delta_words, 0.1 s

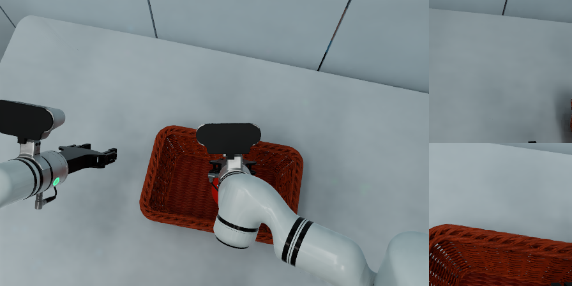R 34 855 263, -1 87 49, 100 2 -1, 5. L -218 784 260, 26 85 45, 96 -17 -23, 47. Camera 951, 0 94 33, 100 0 0

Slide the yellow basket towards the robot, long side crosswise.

R down 2 near 1 tipaway 0 close 5 L right 0 open 1
